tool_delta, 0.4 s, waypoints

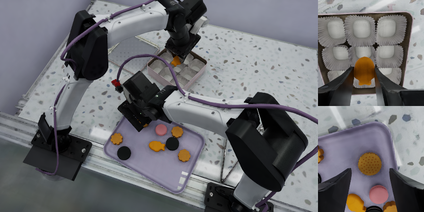R -59 663 294, -39 85 36, 68 0 73, 62. L 77 624 521, 28 91 30, 73 0 -68, 35. Camera 718, 0 89 45, 100 0 0

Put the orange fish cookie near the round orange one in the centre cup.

R503498501500501499501 L501499496501501499465
